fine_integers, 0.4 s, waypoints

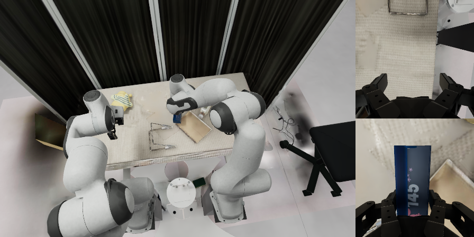R 537 -29 90, -1 0 -100, -20 -98 0, 48. L 350 330 257, 0 0 -100, -100 -6 0, 85. Camera -160 20 1255, 48 -3 -88, -10 -100 -2
53652,-2855,9035,31257,-3106,-98,4763,34956,32999,25699,22807,-21562,33,8496

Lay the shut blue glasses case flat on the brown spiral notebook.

48546,-7924,8876,31113,4488,2,789,34963,33006,25693,22812,-21560,30,8500
